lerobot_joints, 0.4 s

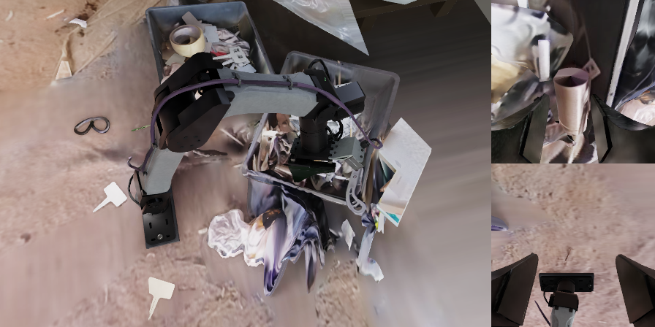R joints -12 86 110 -87 -5 -9, 277 -277 300, 45 0 -89, -2 -100 -2, 87. L joints 6 118 88 -59 27 36, 367 216 47, 7 -44 -89, -51 -78 35, 47. Camera 198 -13 772, 5 36 -93, 97 -22 -3
{"right_j1.pos": -11.7, "right_j2.pos": 86.2, "right_j3.pos": 109.6, "right_j4.pos": -87.0, "right_j5.pos": -5.3, "right_j6.pos": -8.9, "right_grip.pos": 100, "left_j1.pos": 6.4, "left_j2.pos": 117.6, "left_j3.pos": 88.0, "left_j4.pos": -58.9, "left_j5.pos": 26.7, "left_j6.pos": 36.4, "left_grip.pos": 54}

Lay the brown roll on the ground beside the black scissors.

{"right_j1.pos": -11.7, "right_j2.pos": 86.2, "right_j3.pos": 109.6, "right_j4.pos": -87.0, "right_j5.pos": -5.3, "right_j6.pos": -8.9, "right_grip.pos": 100, "left_j1.pos": 6.0, "left_j2.pos": 119.8, "left_j3.pos": 88.9, "left_j4.pos": -59.3, "left_j5.pos": 26.1, "left_j6.pos": 36.1, "left_grip.pos": 55}
